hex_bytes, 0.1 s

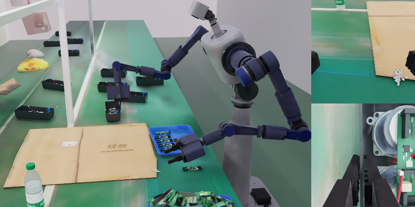R -239 814 2140, 6 94 -34, -99 1 -15, 4. L 59 741 1355, -92 38 -11, -13 -2 99, 82. Camera 870, 0 34 94, 100 0 0

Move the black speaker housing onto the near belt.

80180A7F9800800800FFF800800800800800800000
